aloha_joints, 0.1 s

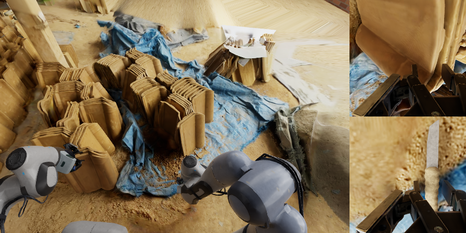R joints 9 8 25 -156 -15 163 51, 318 -66 16, 0 0 -100, 5 100 0, 39. L joints -2 -61 38 -159 24 130 84, 334 499 328, 48 -2 -88, 82 37 44, 41. Camera -52 -12 1113, 66 4 -75, 4 -100 -1
[-0.038, -1.061, 0.665, -2.778, 0.427, 2.265, 1.458, 0.46, 0.165, 0.147, 0.431, -2.719, -0.261, 2.853, 0.890, 0.45]

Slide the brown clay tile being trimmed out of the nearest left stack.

[-0.056, -1.038, 0.671, -2.760, 0.432, 2.257, 1.450, 0.45, 0.165, 0.147, 0.431, -2.719, -0.261, 2.853, 0.890, 0.45]
